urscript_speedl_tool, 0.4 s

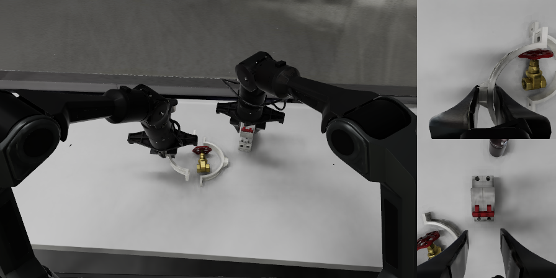R 92 592 537, 3 98 22, 97 2 -23, 35. L -110 622 487, 4 97 24, 100 -2 -9, 18. Camera 696, -1 76 65, 100 1 0

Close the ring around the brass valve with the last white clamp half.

speedl(in_tool([0.002, 0.000, -0.001, 0.00, 0.00, 0.00]), a=5) # right
rq_move(160) # right
speedl(in_tool([0.000, 0.011, 0.004, 0.00, -0.01, -0.01]), a=5) # left
rq_move(255) # left
